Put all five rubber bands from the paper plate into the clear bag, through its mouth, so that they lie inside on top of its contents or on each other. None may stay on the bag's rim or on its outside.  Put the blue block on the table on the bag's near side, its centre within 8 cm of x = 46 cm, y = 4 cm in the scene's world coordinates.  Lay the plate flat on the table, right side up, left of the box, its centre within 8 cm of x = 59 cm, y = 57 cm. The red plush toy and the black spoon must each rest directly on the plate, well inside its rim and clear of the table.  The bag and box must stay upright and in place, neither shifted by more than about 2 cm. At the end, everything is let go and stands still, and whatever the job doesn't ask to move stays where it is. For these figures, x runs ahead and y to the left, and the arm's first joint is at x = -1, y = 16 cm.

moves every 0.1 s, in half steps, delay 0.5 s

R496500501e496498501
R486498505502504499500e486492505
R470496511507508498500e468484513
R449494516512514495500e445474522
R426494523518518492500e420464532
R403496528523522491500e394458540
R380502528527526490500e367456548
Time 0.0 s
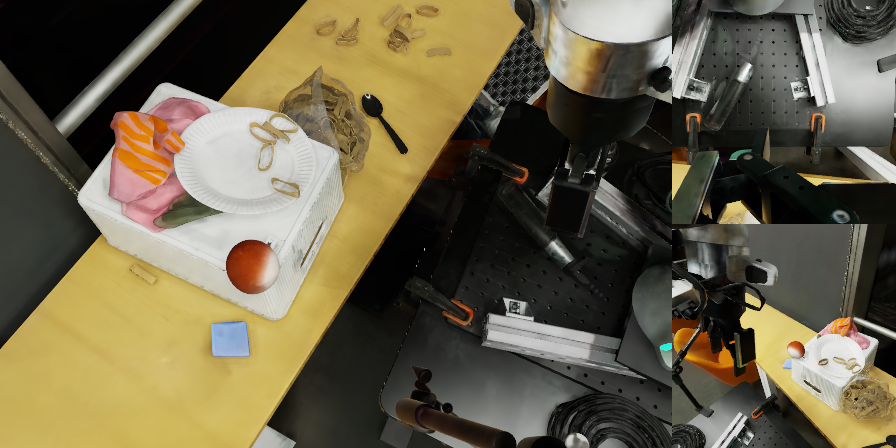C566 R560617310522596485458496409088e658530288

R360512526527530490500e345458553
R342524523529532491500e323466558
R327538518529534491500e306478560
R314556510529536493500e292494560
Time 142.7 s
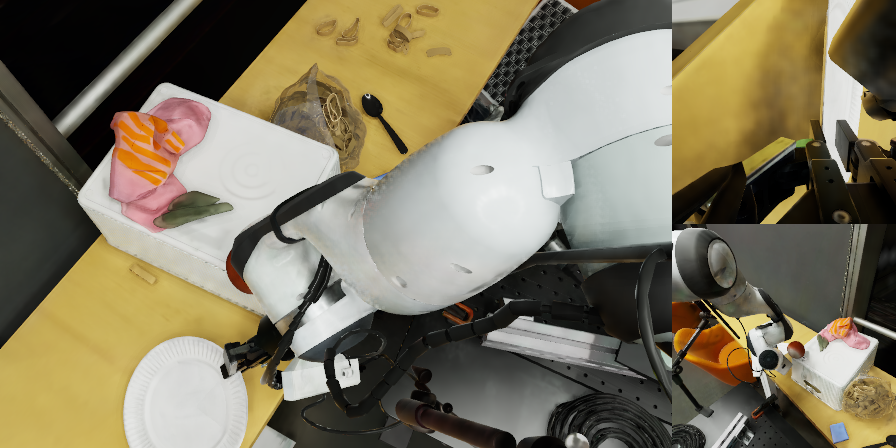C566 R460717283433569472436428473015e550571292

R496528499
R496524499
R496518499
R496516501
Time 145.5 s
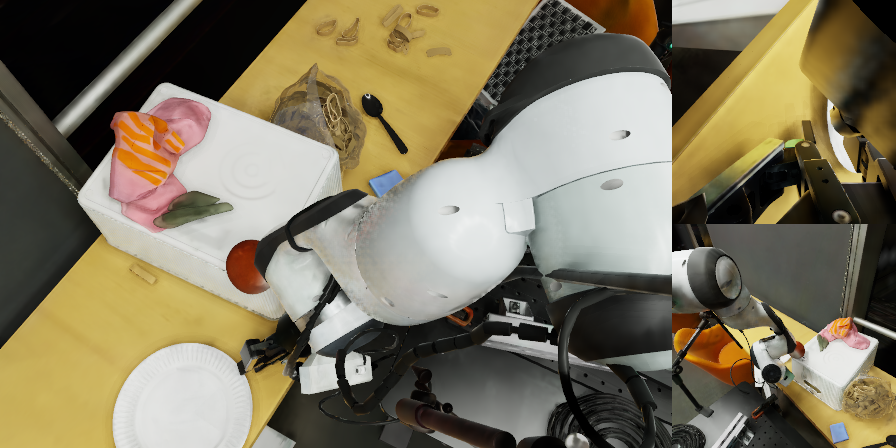C566 R465727287433569472435428475032e548576291

R539334524
R540326522
R540322520
R543326519
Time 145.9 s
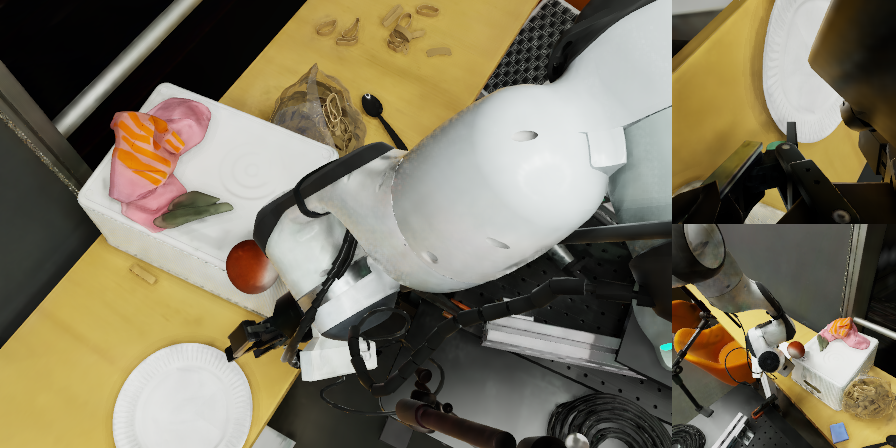C566 R465709288432568473437427475049e554563292

R543328519
R541352518
R539374516
R536418511
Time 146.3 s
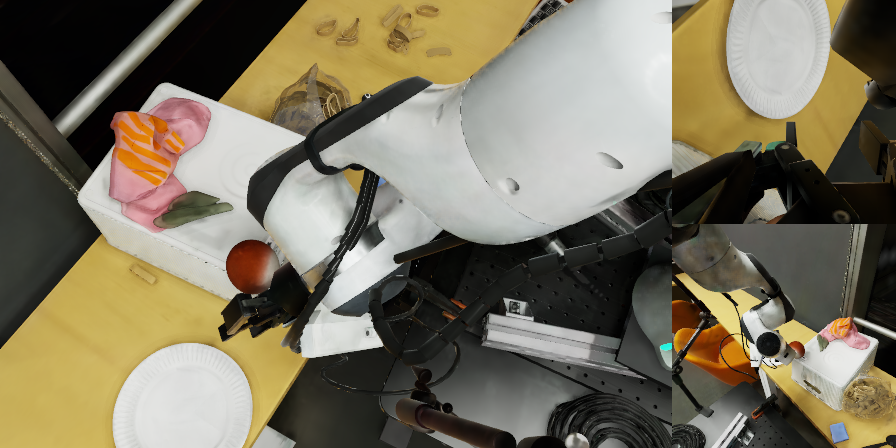C566 R467690292432568473437427474050e564549295

R534454506
R530478505
R526490504
R519492505
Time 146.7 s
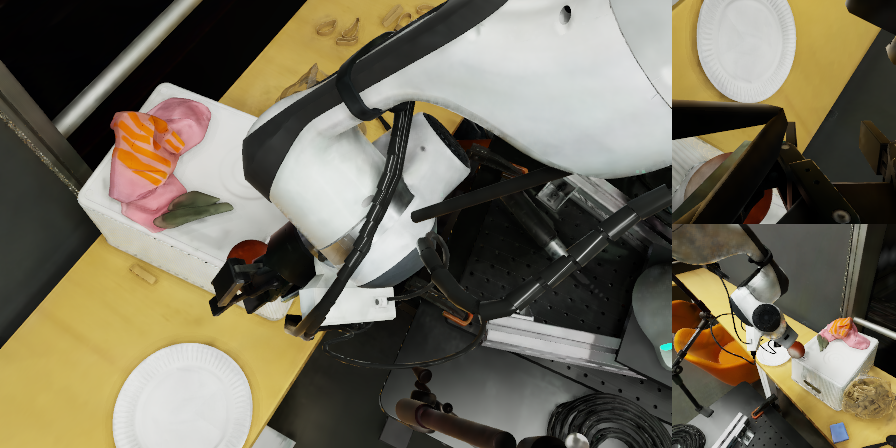C566 R468667295433568472436427475050e578536299

R517488504
R514486503
R510486502
R506490501
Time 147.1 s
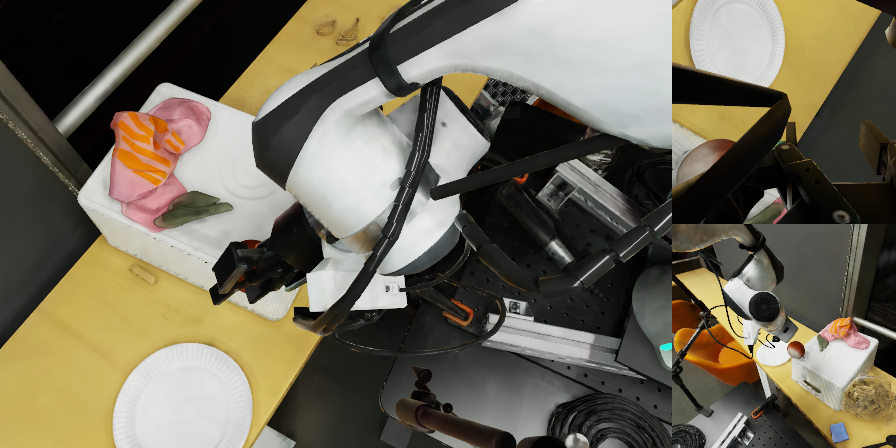C566 R470658296432568472437427475050e585531300

R504496501
hold
R500504500
R498506500
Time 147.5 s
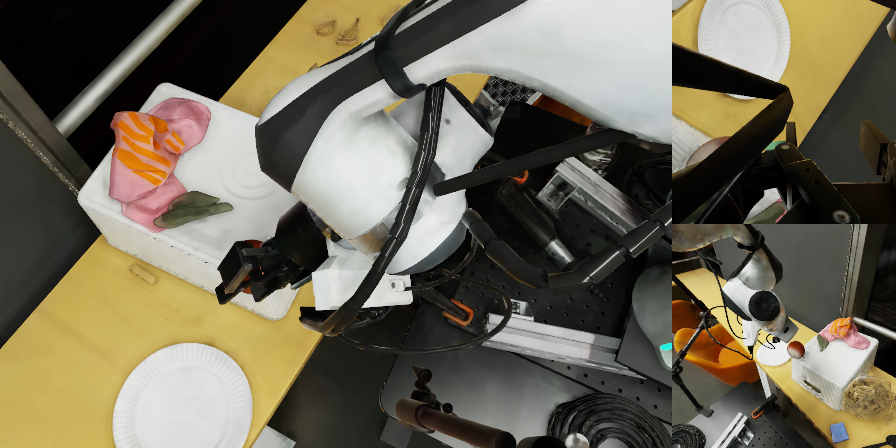C566 R472657296433569472436428474050e587531301

R496504499
R496504499
R496504499
R496504499
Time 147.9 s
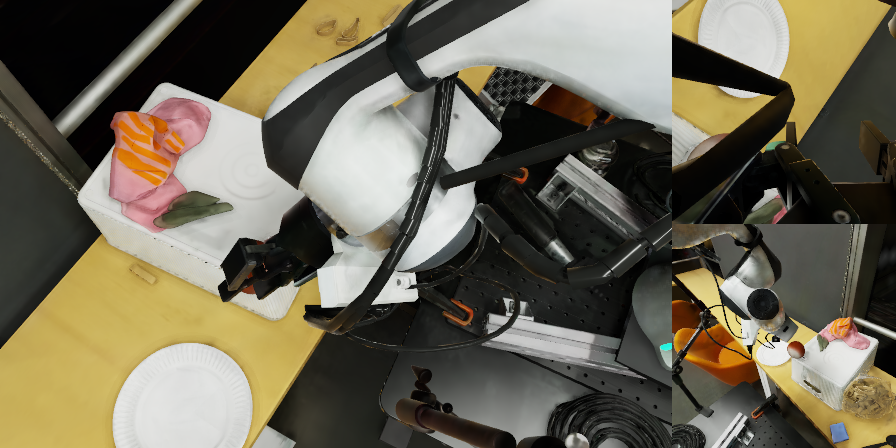C566 R473656296433569472436428473050e588530301

R496504499
R496504499
R504516536503506497500e491504504
R527546632509518488500e481510518
R576586763518536476500e470516538
R568576735515532479500e475514535
R629594807519544472500e471518551
R598564707511530480500e479514534
R670576772516542469500e478518546
R627550687512530476500e486512532
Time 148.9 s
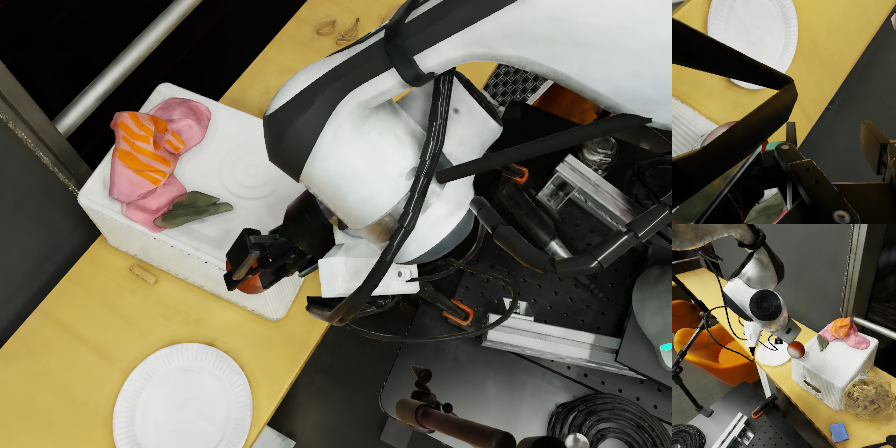C566 R475659305435572477433431474050e587530302

R702556743516542467500e485516546
R651538666512530476500e490512533
R707536697513538470500e490514541
R726528687514540468500e492514541
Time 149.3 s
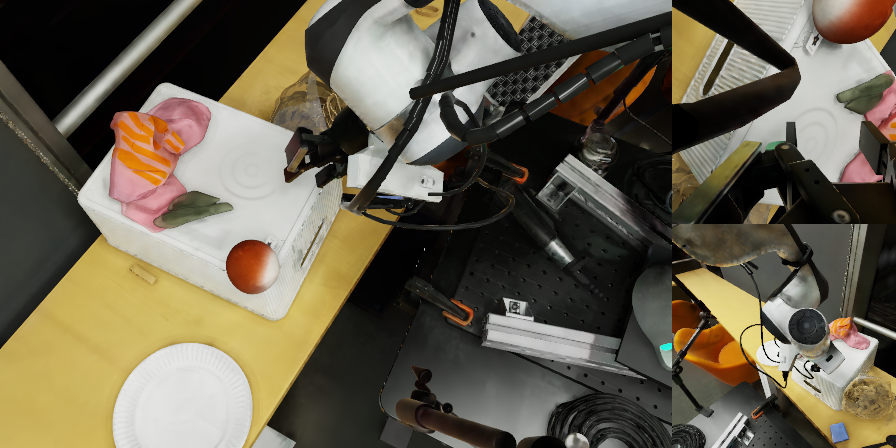C566 R491671348442581497420442484050e584533309

R675518635510530476500e495510530
R634512592506522483500e497508522
R566504541502510490500e498504508
R527500515501504494500
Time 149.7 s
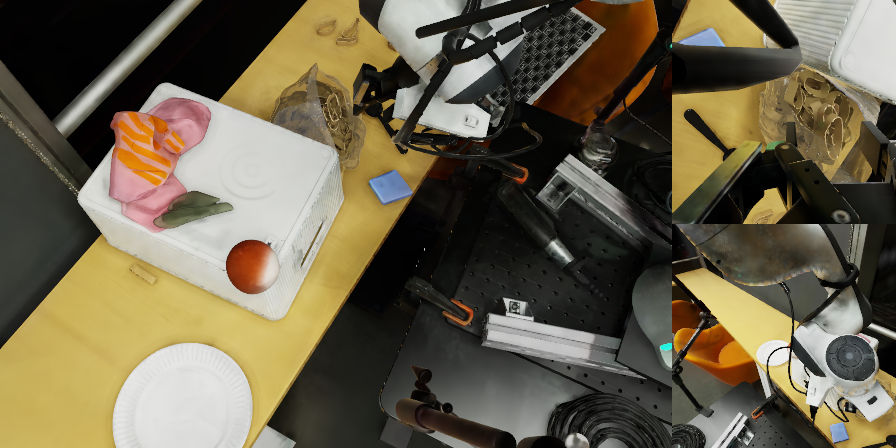C566 R517679381456589513410456496050e582535316

R507500504
hold
R503498503
R501496502
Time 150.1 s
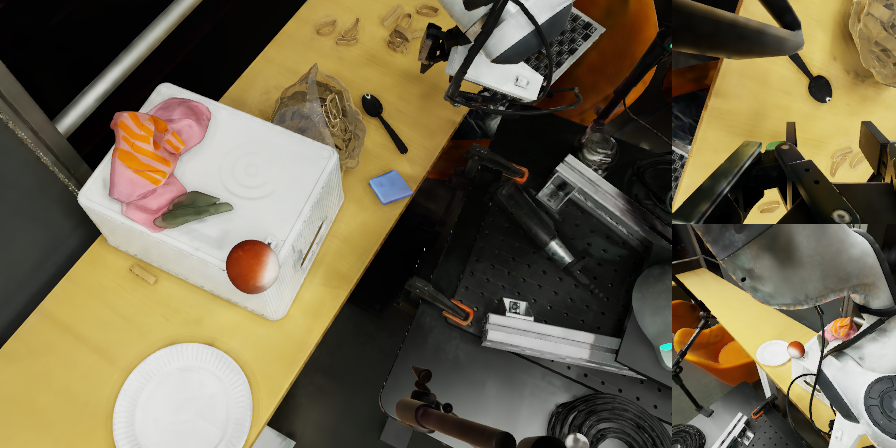C566 R544682402469592524406467509050e581536321

R501496502
R501496502
hold
hold
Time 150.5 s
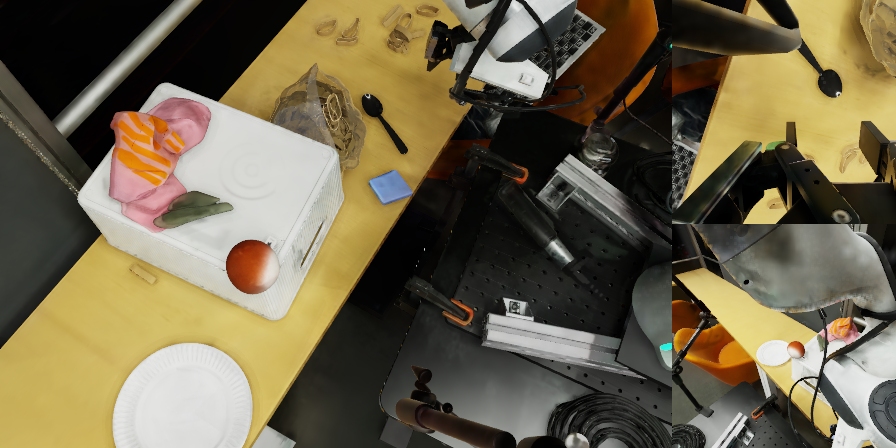C566 R546682403471593524406468510050e581537321

hold
hold
hold
hold
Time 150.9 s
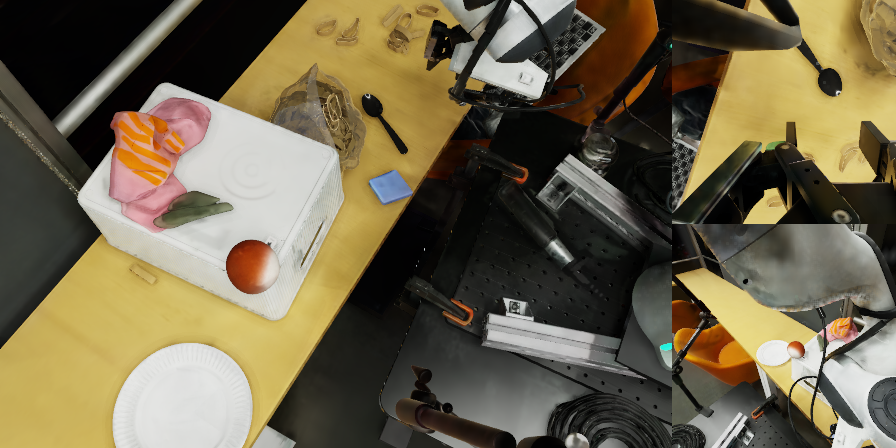C566 R546682403471593524406468510050e581537321

hold
R494514501499492496489
R485530503496482491489
R474552506494470484493
R463570509490462481500
R455582514489458479500
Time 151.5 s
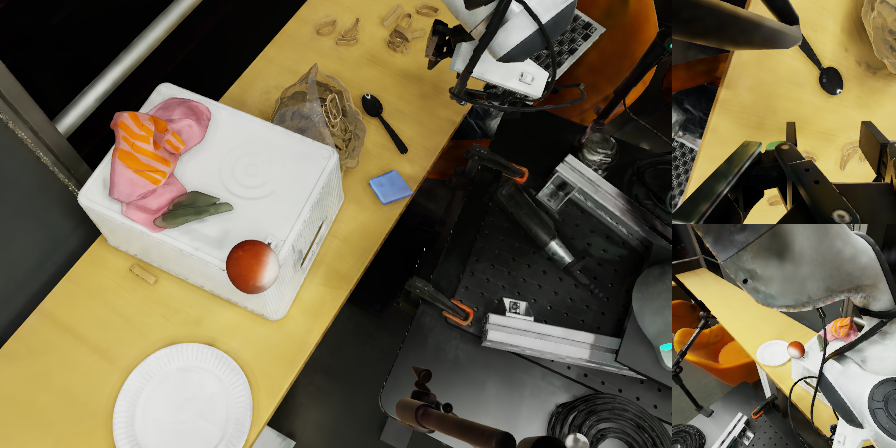C566 R546682404472593525406468510050e581537321

R455590518489456477500
R456594520490456475500
R456594520490456475500
R459596517489456477500
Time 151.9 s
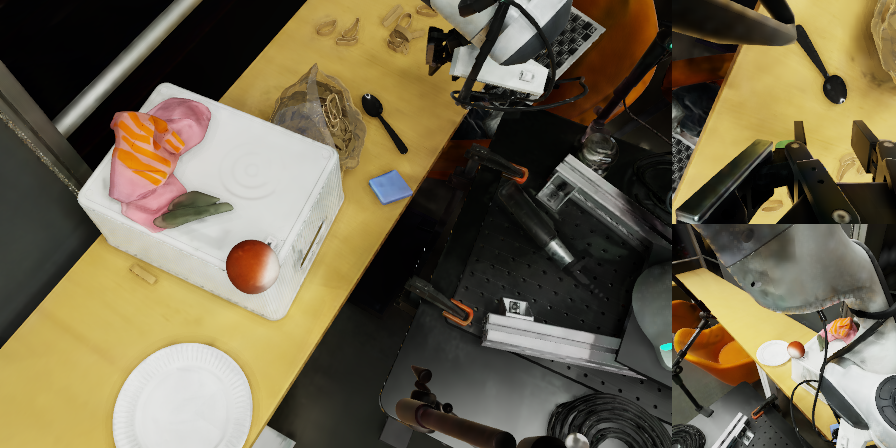C566 R545685403475594521403474501039e578539321

R462596513487458476500
R465596510488464481500
R469592507489472487500
R474586506490480491500
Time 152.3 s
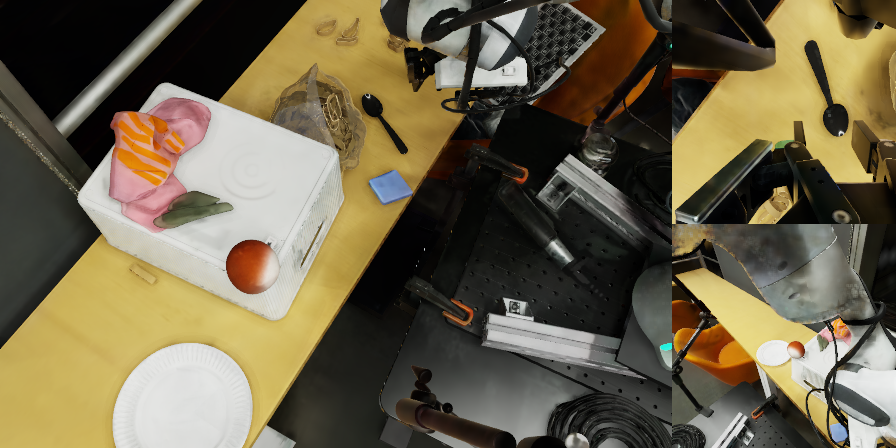C566 R540695404483598512403486479040e568548322

R479572503491486494500
R481562504490488498500
R484550500490490500500
R484544498490490500500
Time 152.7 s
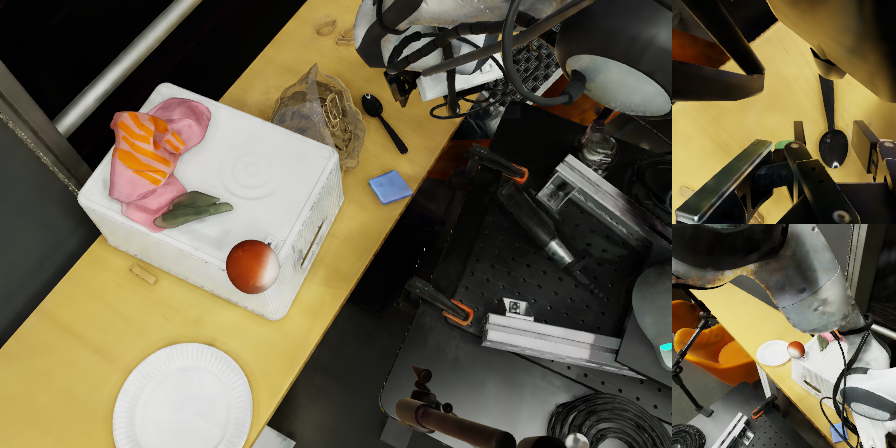C566 R535706405494600506409497460040e559559323

R486538497489490502500
R486536497491492502500
R489534495491492502500
R489534495489492502500
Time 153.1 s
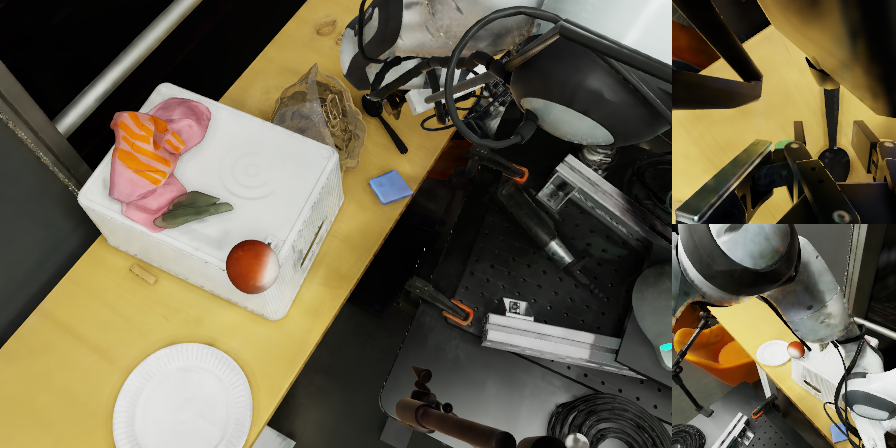C566 R534715406499600505412502453040e554568324

R491532496489492502500
R491526496491494502500
R493522496491494504500
R493518494491496504500
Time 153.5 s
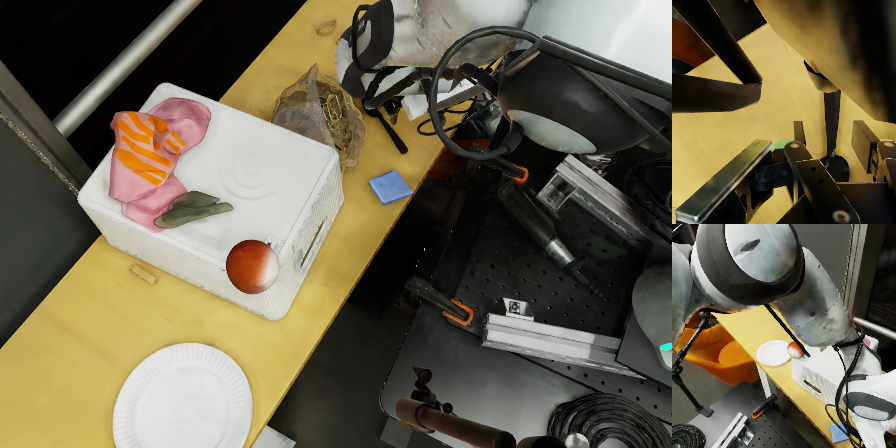C566 R533719406501600504413503451040e553571325

R493514494491496504500
R493514494491496504500
R493514494491496504500
R495512497493496504500
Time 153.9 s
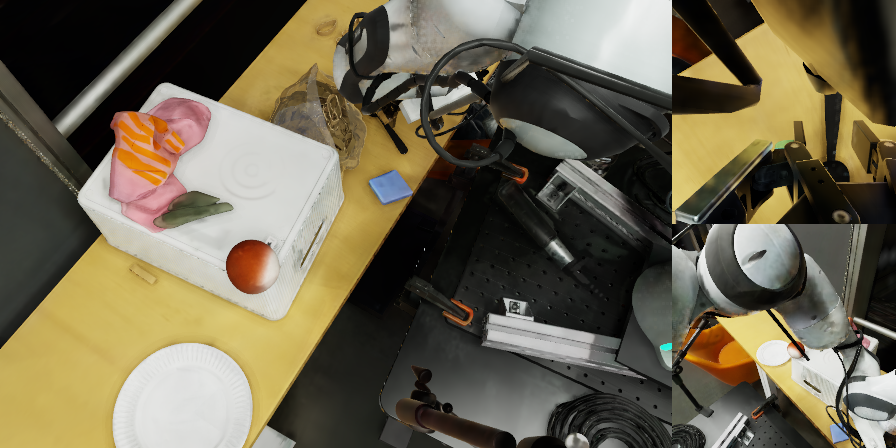C566 R532722406502600504414504449040e552573325

R496508499495498503500
R499504498
R497502497
R497500495
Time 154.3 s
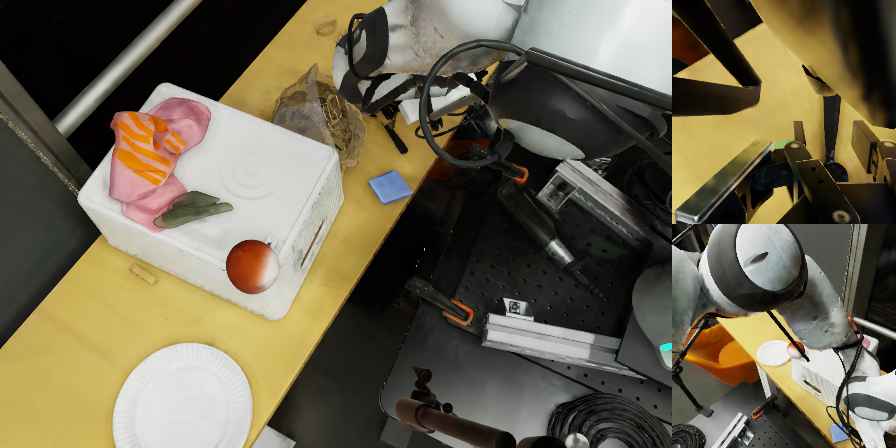C566 R532722405502600503414503449040e552574326

R497500495
hold
hold
hold
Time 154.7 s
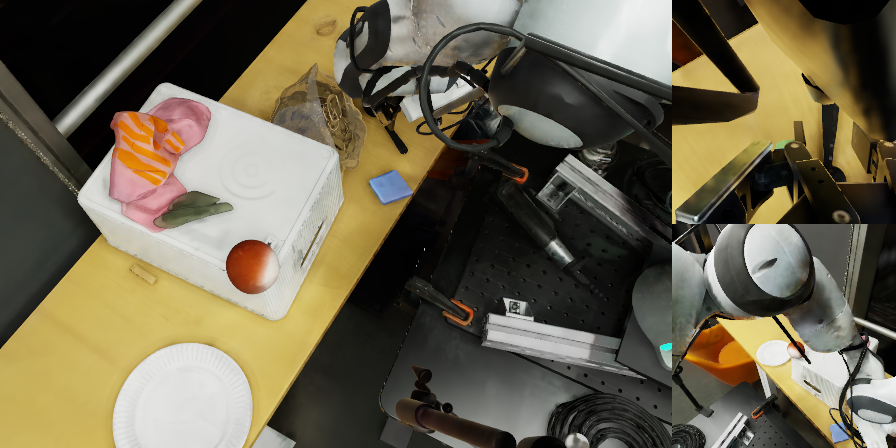C566 R532723406500600500415500447040e552574328

hold
R502512500
R502526500
R502536500
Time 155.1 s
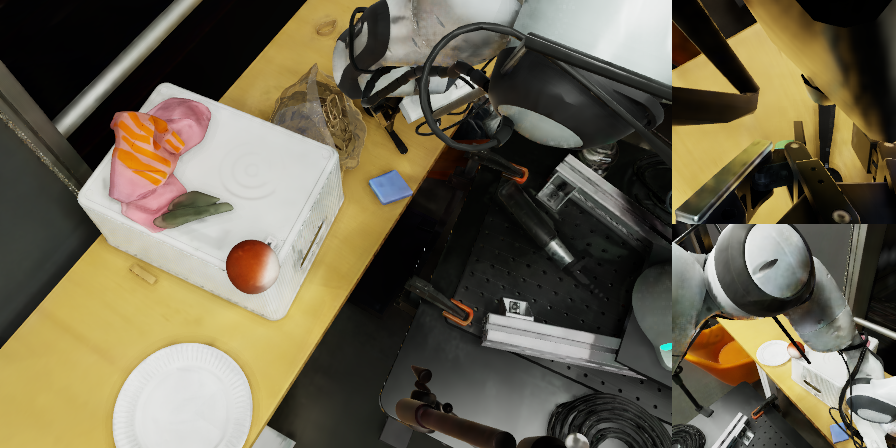C566 R531724405500600500415500447040e552574328

R499542504
R496540507
R495528511
R495522513
R495520513
R495520513
R497524514
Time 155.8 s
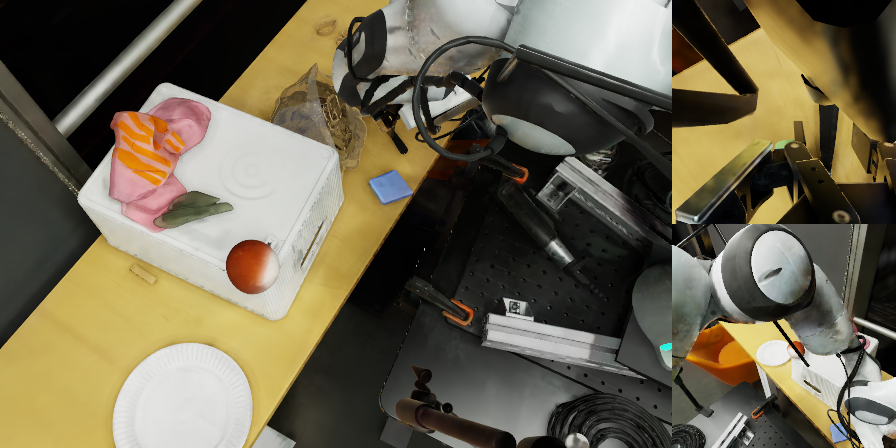C566 R532728404501600499415501447040e551577328

R497522514
R497518514
R497512514
R495506511503500505460
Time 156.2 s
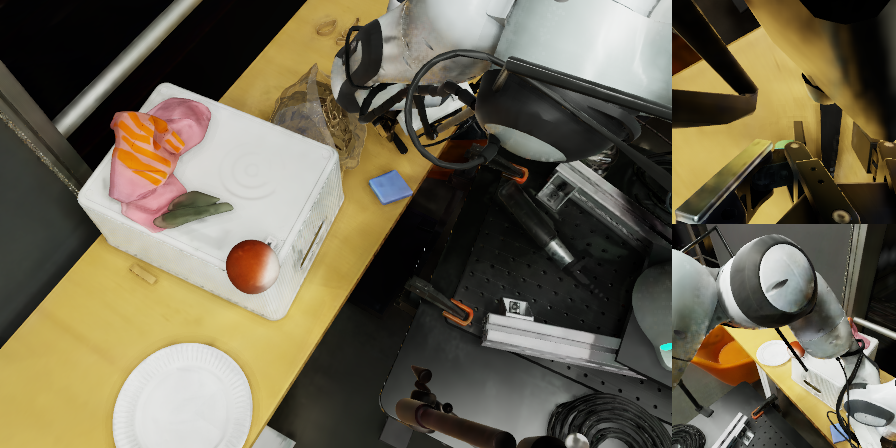C566 R532731403502600499415501447040e550580329

R495504511503500505460
R497502512503502505463
R498502508501502502473
R499502506501500502482
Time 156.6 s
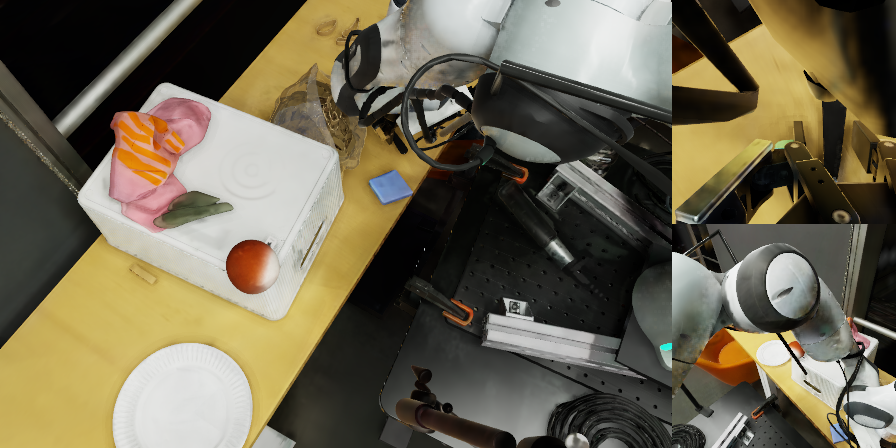C566 R532733404502600499415501447040e550582330

R500502502500500500484
R500502500500500500484
R500502498500500500484
hold
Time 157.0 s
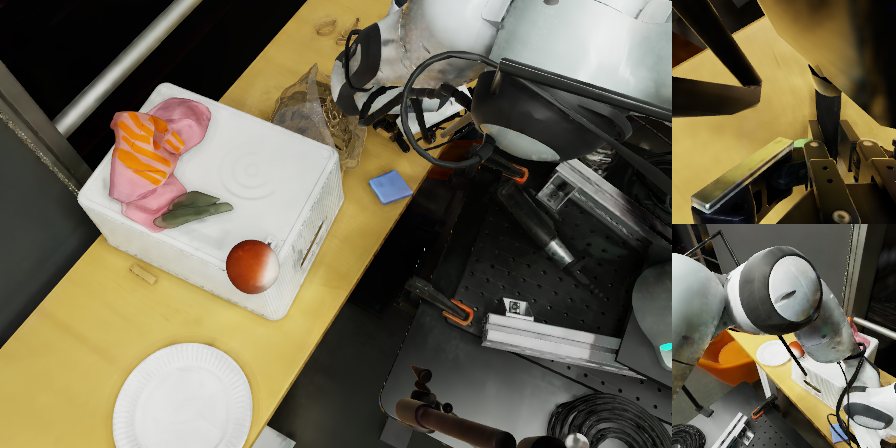C566 R531734405501600500415500447016e550582330

hold
hold
hold
hold
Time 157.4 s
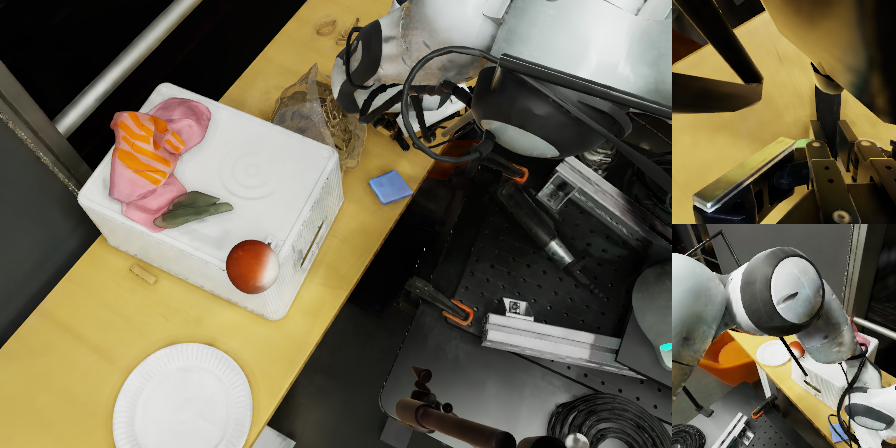C566 R531734405500600500415500448015e551582331

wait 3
R503468497
R505438495
R508392483
R513348472
R516320450499502498490
R518356445495504497490
R522358427492506498490
R529358423491506496490
R532342419491508496490
R527374430491508496490
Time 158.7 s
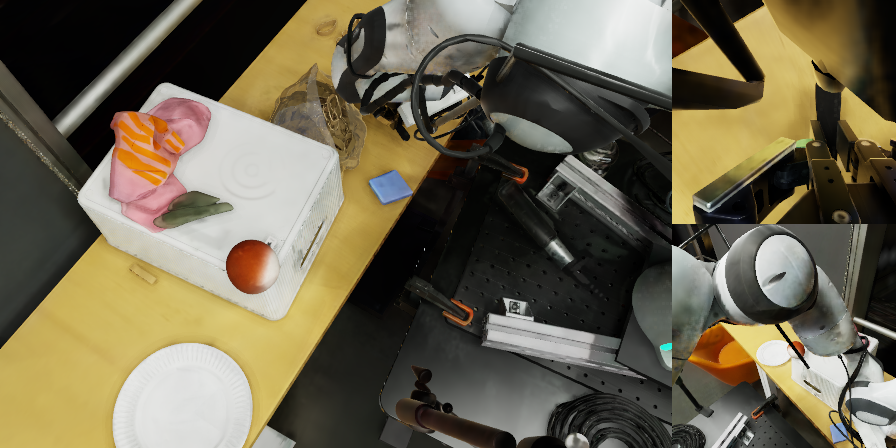C566 R531727407499600503415501447015e551578329

R525368424490508500490
R527364422490508498490
R530348419490508498490
R524382428490508500490
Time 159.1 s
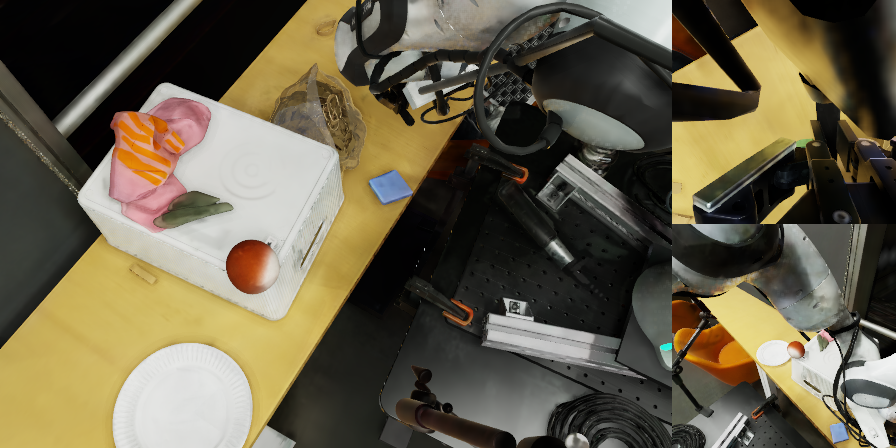C566 R530705402499600504415502447015e557560319

R522380419487508501490
R527396424487508501490
R526398428488510499490
R521430437487508501490
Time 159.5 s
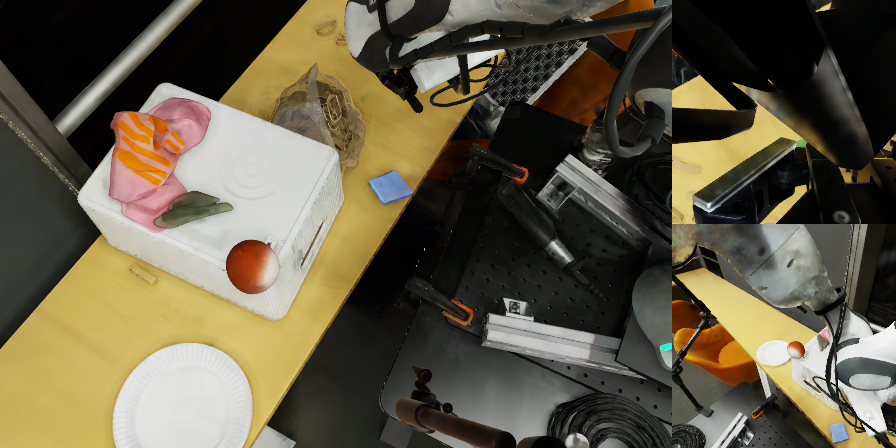C566 R531687397500600505415503447015e565548310

R519462447485508501490
R520486460487506501490
R522494470488506499490
R518494476490506498490
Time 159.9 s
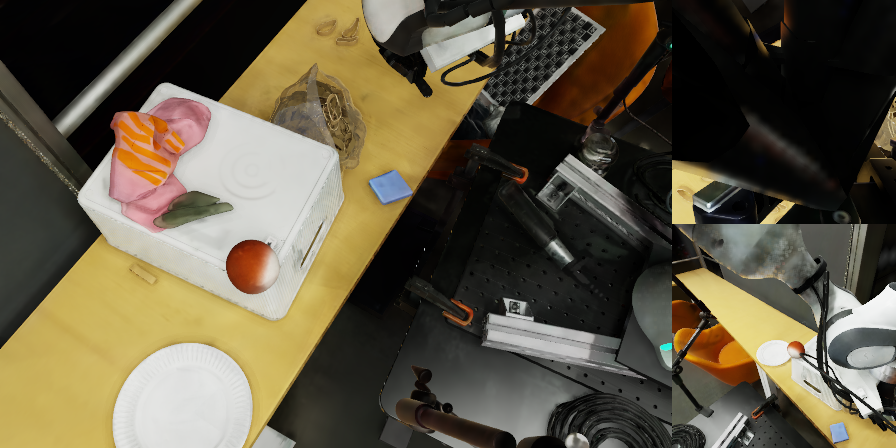C566 R532670391501600506415504448015e577537303

R514492477492506498490
R509492480492504498490
R504494484494504501490
R502496492
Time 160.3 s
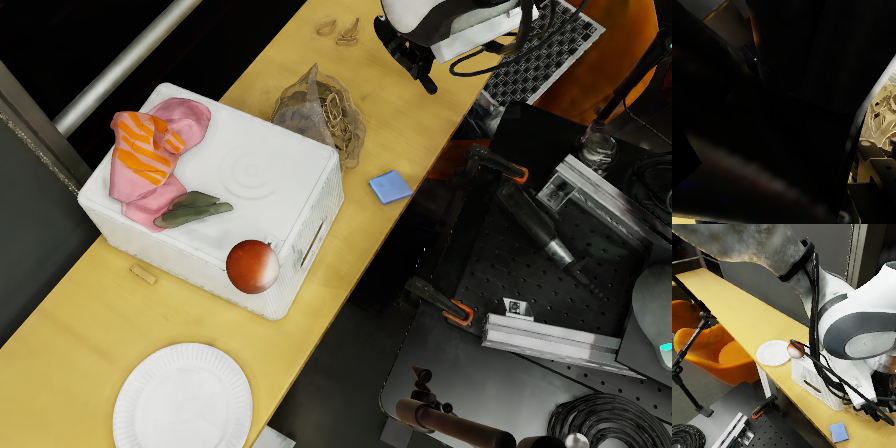C566 R533664387499600504414501449015e586531302

hold
hold
hold
hold
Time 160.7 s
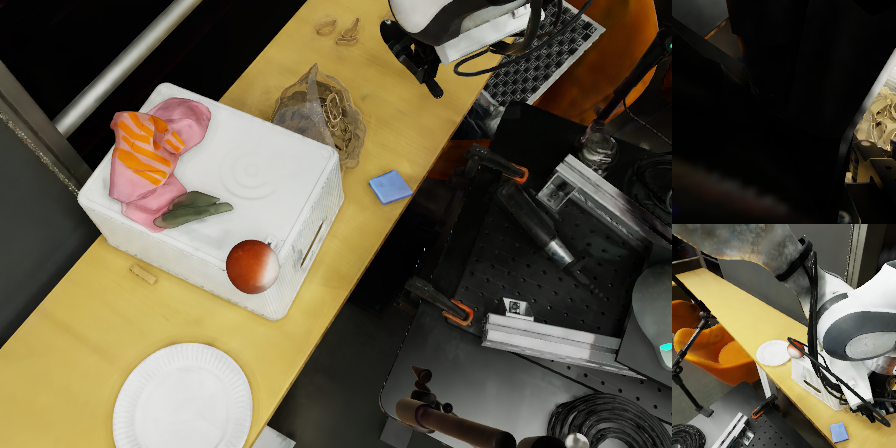C566 R534663384500600501413501451015e588530303

hold
hold
R499502504
R499502504
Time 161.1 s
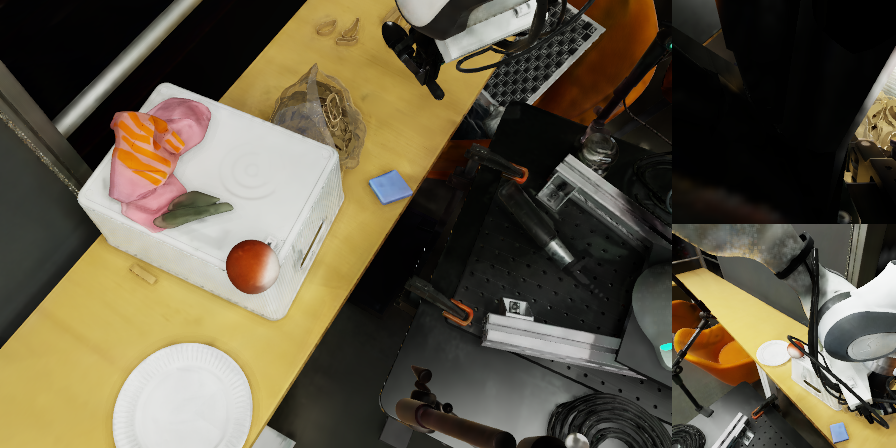C566 R535663384499600499412499452015e590529304

R499502504
R499502504
R497502503e491504496
R488502499503500497490e489506495
R475504492503500495490e484508496
R461504484504498493490e480510497
R446506479502498490490e475512500
R435508470502500490490e469516501
R425512461503502488490e464518504
R417516451503502486490e462522505
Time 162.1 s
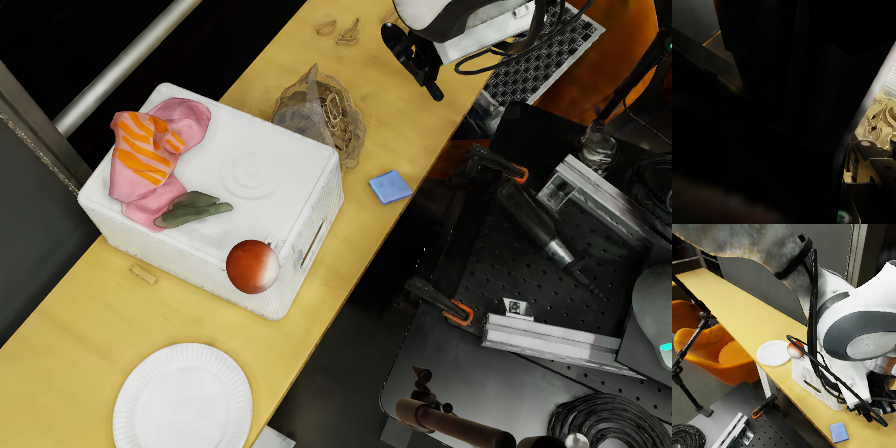C566 R534663383500600500413500451015e589529304

R411520441503502486490e457524506
R406524430503502486490e455526508
R402526419503504486490e454528511
R399526409503504486490e454530513
